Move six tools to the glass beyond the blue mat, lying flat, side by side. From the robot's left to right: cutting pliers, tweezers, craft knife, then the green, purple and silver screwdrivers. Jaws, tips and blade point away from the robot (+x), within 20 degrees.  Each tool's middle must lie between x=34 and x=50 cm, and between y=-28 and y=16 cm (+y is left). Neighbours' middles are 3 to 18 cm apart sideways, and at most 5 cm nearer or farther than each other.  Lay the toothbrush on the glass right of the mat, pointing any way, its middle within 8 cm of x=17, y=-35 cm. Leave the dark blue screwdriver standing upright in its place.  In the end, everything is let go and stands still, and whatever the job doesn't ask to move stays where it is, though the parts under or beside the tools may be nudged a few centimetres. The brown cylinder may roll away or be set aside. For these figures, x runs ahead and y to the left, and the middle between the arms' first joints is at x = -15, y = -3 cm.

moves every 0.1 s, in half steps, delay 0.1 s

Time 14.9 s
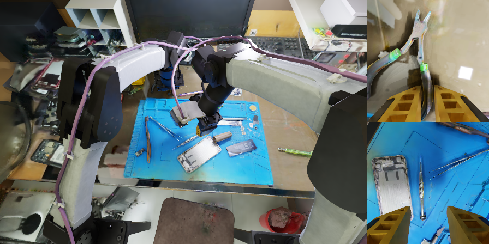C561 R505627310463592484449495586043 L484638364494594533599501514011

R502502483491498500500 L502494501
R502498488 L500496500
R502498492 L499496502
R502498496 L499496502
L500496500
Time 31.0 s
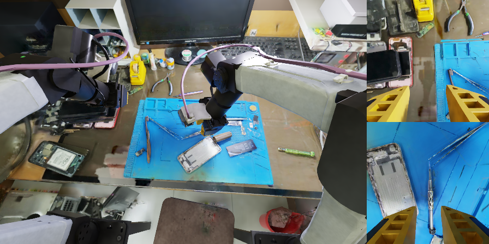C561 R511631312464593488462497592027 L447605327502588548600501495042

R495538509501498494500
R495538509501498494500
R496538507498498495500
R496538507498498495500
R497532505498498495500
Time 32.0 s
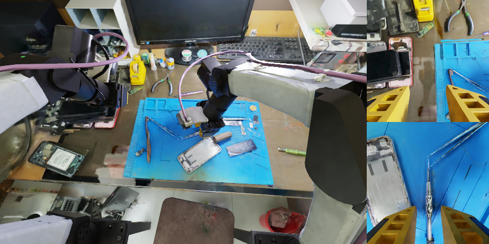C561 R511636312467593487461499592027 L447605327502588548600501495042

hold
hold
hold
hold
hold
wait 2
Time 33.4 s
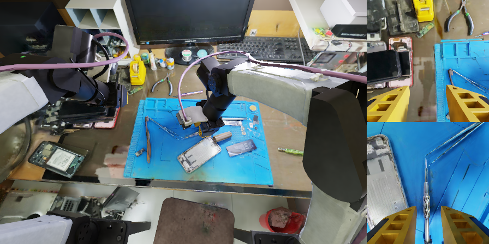C561 R510637313467593488460498592027 L447605327502588548600501495042

R501520494
R503522490
R506520489
R506520489
R506516489
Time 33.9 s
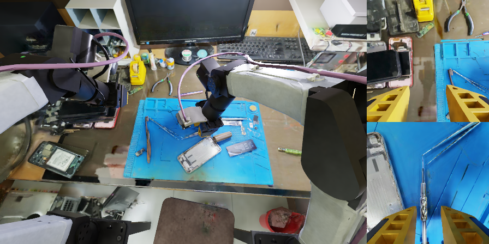C561 R510638314466593489460497592027 L447605327502588548600501495042

R506514489
R504512489
R504512489
R503510490
R503506495
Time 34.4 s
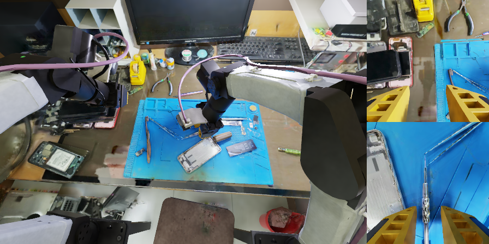C561 R510640313467593487460498592027 L447605327502588548600501495042

hold
hold
hold
hold
R500498500500500500495
R500498500500500500495
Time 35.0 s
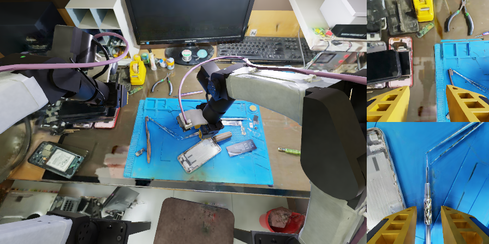C561 R510640313467593487460498592024 L447605327502588548600501495042

R500498500500500500492
R500500500500500500492
R500498500500500500492
R500498500500500500493
R500500500500500500494
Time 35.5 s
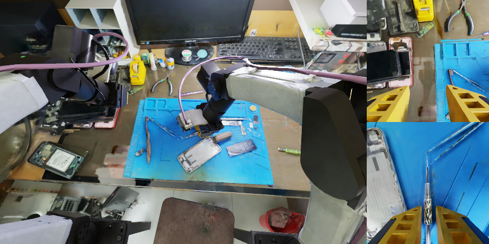C561 R510640313467593487460498592011 L447605327502588548600501495042

R500500500500500500495
R500500500500500500495
R500498500500500500495
R500500500500500500495
R500500500500500500506
hold
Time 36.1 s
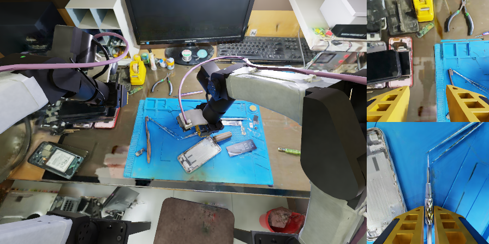C561 R510640313467593487460498592008 L447605327502588548600501495042

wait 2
R500476500
R500452500
R500422500
R499396502
R501408498
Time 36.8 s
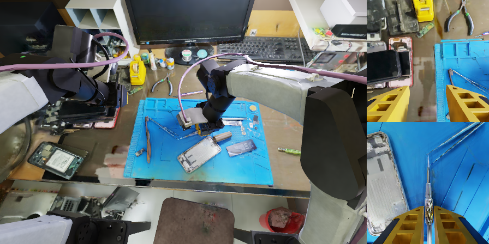C561 R510634314467593487460499592008 L447605327502588548600501495042

R520414497503508499500
R536416497503516499500
R557416508503528499500
R575418520505540498500
R589426525504548497500
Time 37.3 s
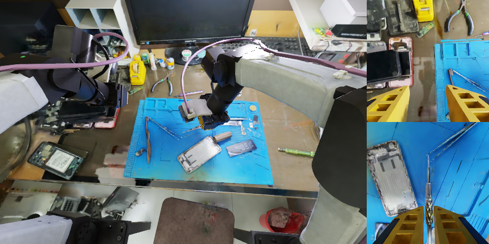C561 R516626315466594489468499595008 L447605327502588548600501495042

R592438523502552496500
R565456506499540497500
R563466505497540496500
R566466509497544496500
R573464517501552498500
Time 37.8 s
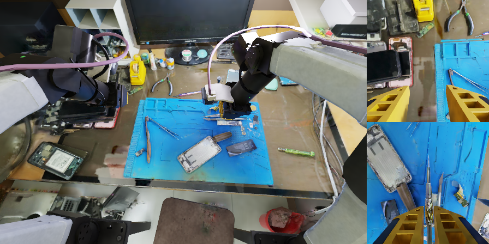C561 R529622320466594497494500600008 L447605327502588548600501495042

R582460524504558497500
R574462527505560498500 L512502507500508500500
R563464534510558499500 L523504512500518500500
R553468540512558500500 L541506525502532501500
R550470546513558500500 L557506533503542499500
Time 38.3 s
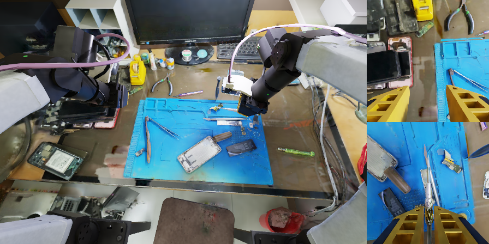C561 R543621324469595506530504595008 L448607328504589546599502488042

R546472550514560499500 L573504542505552498500
R544472553516562500500 L583502545506556497500
R539474558516562500500 L586502547509558496500
R536476563518562501500 L586502547509560496500
R535480569519562499500 L589504546507560495500
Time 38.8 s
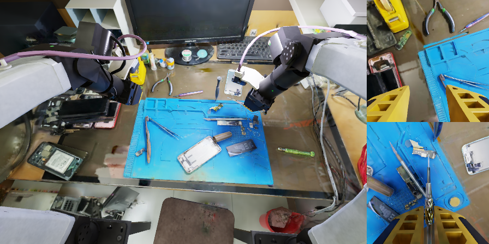C561 R549622331474595518560501580008 L460610335517589542591502459042

R535486574517564498500 L591504547507560495500
R537494579514564499500 L592506543508560493500
R537502586512564500500 L593508539506562494500
R540506599512566500500 L592510536506562494500
R540502606514566499500 L591512534503562495500
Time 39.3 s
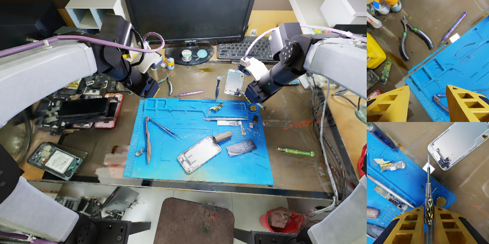C561 R552625341482595526581500558008 L472612345529588537575503434042

R543498610514566499500 L591516522498562495500
R545498611514566499500 L590520515496562495500
R547504610513566498500 L587522508493560496500
R549510606510564499500 L585524503492560498500
R540504577508550498500 L562520490490546497500
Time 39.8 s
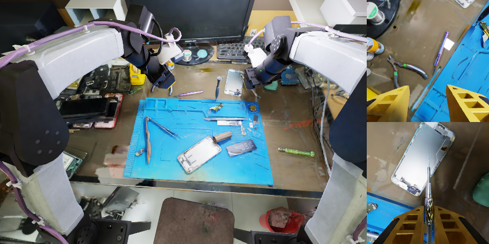C561 R557630361493594534597499525008 L487614357542586528547506412042

R539508562505546498500 L556522485490542497500
R538510552503542499500 L550524479488538498500
R532506549504536497500 L545522484488532498500
R532516538504530497500 L544532478488528498500
R530520525501526498500 L539536474486526497500
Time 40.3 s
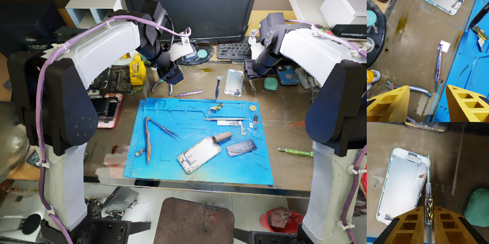C561 R560634369498594534600499508008 L493616359545587521532507405042

R526518528504522497500 L536538476486522497500
R524508527504518497500 L530530478488518498500
R523502521505514496500 L525530475488514498500
R522496519506512497500 L522528473489510496500
R521496516506510497500 L523530474489508496500
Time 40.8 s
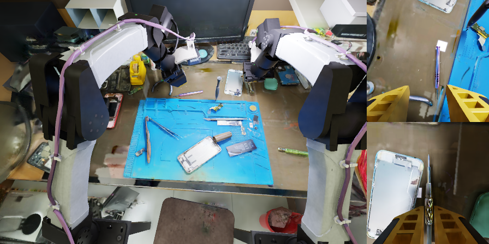C561 R561638371499595533600500503008 L496619360546587518526506404042

R519498515507510495500 L522536473489508496500
R518500517507510495500 L523540474489508496500
R518502517507510495500 L522546476489508496500
R518502517506510497500 L521542477489508496500
R516502516506508497500 L520538479491506495500
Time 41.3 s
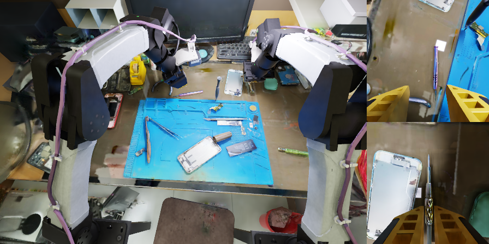C561 R561638371499595533600500502008 L496621359546587516525505403042

R516502516506508497500 L520534479491506495500
R516502516506508497500 L520532479491506495500
R516502516506508497500 L521524482491506495500
R515502515506508497500 L521524482491506495500
R512502511505506496500 L517522482493506496500
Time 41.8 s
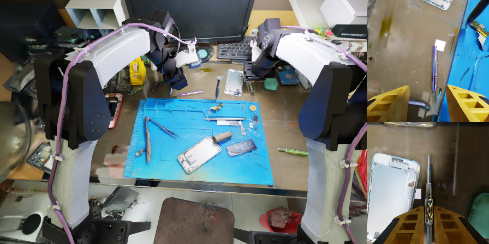C561 R562639372501594534600499500008 L497623358547587515524503403042

R507500508 L510518485495504497500
R503500504 L504510493
hold
L500498504
hold
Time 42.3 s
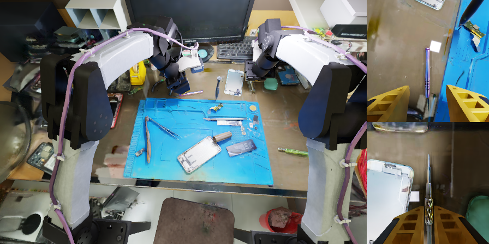C561 R563639373503594535600498498009 L499626357548587511522500403042

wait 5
L499498502
hold
R500504500
R500510500497498501500 L499496502
R499510502
R499510502
hold
hold
hold
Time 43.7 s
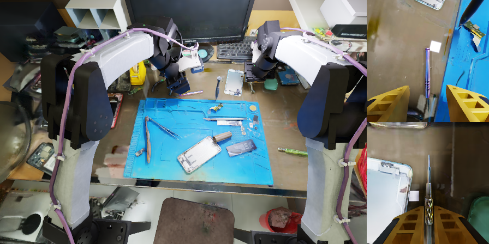C561 R563640373503594534600498498009 L499626357548587511522500402042

hold
hold
hold
hold
hold
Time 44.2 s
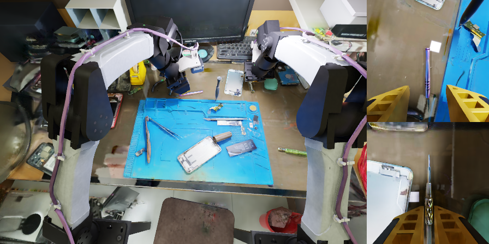C561 R563640374503594535600498498009 L499626357548587511522500402042

R500498496
R500498496
hold
R499498497499500502520
R501498498499500502520
R501498498499500502511
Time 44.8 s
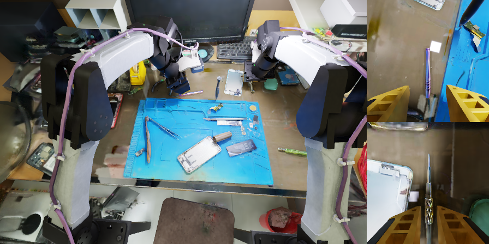C561 R563641373503594534600498498027 L499625357548587512522501402042

hold
hold
R497498501
R497472496 L519518506500500500495
R498446492 L542536511500500500495
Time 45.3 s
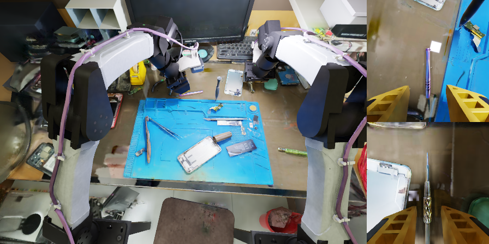C561 R564640373502594533600498498027 L500625358549586512522502402039

R498418487 L542554511500500500490
R497396485 L537570504497500501490
R497402485 L521560500496500503492
R493404480504496502515 L506542501
R487406474503490504515 L503530499
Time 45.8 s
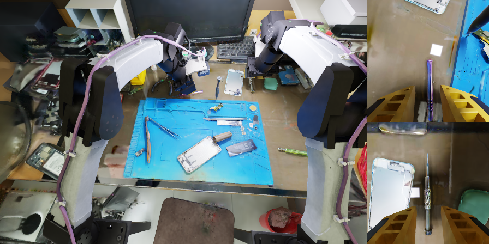C561 R564633371502595531600498498034 L505632359549586511520501402027

R480414469500478504508 L501524498
R475420466499470506500 L501524498
R474430456496460507500 L500524496
R474440447495454509500 L500524496
R481448435495450509500 L501524494
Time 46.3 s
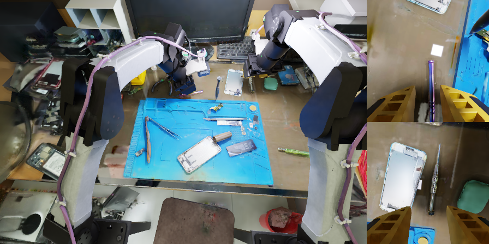C561 R560627364493597524598503519042 L505632359549586513521502402027

R485454423494446506500 L499524493496498503500
R496462411497444505500 L500520491
R500464407500444504500 L501510494
R508466406505444503500
R514462416512446502500
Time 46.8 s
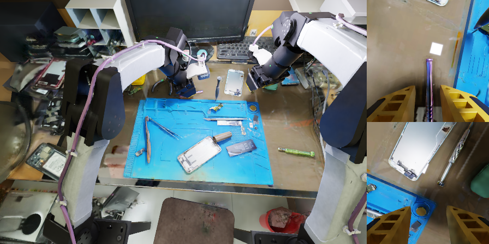C561 R561627345484598511587509548042 L505635358548587512522501402027

R510462439516456504500
R513464443520458504500
R516468441520458504500
R517472434519462503500
R522468435520462504500
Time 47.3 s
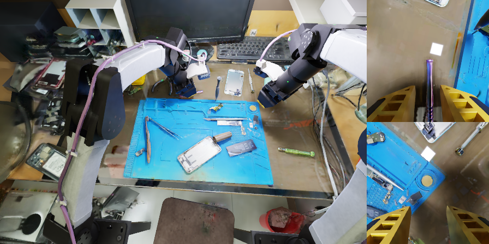C561 R566625331480598509575509566042 L505635358548587512522501402027

R523470433520460504500
R522474430519460506500 L500496500
R526476427519458506500 L499496502
R528478424519458506500
R528480424519458506500
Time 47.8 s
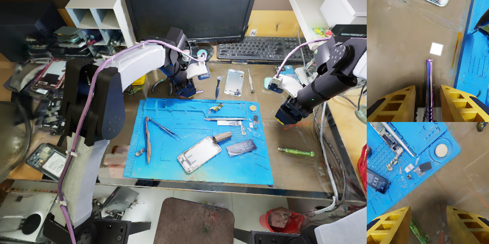C561 R575623316475596511558506581042 L505635358548587512522501402027

R530480423519456508500 L499496502
R530482420517456507500
R526484419511456508500
R524488413509456509500
R522490418506456510500
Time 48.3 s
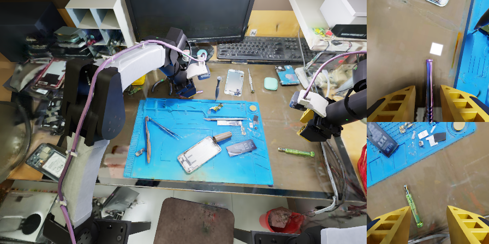C561 R586622306471595513541499591042 L505635358548587512522501402027

R512492427504462509500
R503500436501466510500
R494506444501472510500
R492510448499476511500
R484506457497484510500
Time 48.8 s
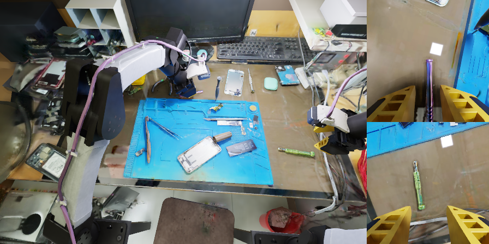C561 R594623297469594511524496597042 L505635358548587512522501402027

R477508467497488510500
R470514472494494511500
R469518474494496511500
R471520478495498509500
R475522484498498508500
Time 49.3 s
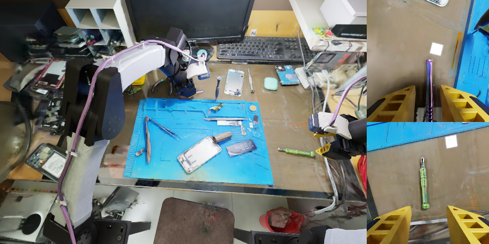C561 R593625295467594509520498598042 L505635358548587512522501402027

R474522488498498508500
R478518490499500506500
R478514490498500508500
R479512489498500508500
R479510489498500508500
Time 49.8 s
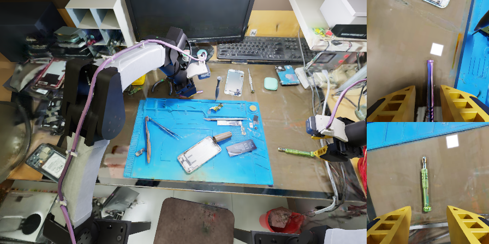C561 R593627295467594510520497598042 L505635359548587512522501402027

R477510488496500507500
R477508488495500509500
R482504490496500507500
R487500495
R489502494
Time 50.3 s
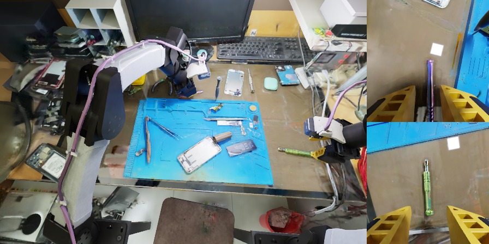C561 R591628294465593509520498598042 L505635359549587512522501402027

R492500493
R497498496
R499498497
hold
hold
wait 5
